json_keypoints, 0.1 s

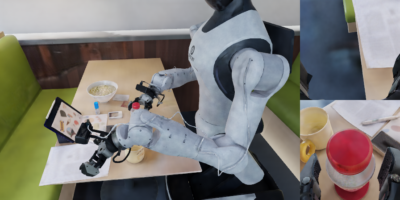R 375 -64 143, 66 66 -36, 71 -71 0, 87. L 554 252 198, 78 -10 -61, -12 -99 1, 120. Camera 385 732 767, -9 -82 -57, -99 11 0
{"right": {"points": [295.7, -143.3, 186.0, 337.3, -26.5, 142.5, 412.7, -102.3, 142.6]}, "left": {"points": [460.6, 264.4, 272.0, 545.8, 182.7, 198.6, 563.2, 321.9, 197.9]}}

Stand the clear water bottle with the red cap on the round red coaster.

{"right": {"points": [294.5, -145.1, 188.4, 334.9, -26.8, 145.3, 413.3, -105.6, 145.7]}}
